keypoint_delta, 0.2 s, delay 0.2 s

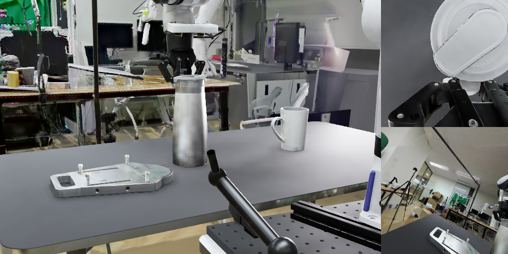R -18 151 1289, 8 97 -21, -93 0 -36, 27. Camera 338, 0 19 98, 100 0 0

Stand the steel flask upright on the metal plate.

R500464501477500492526500510
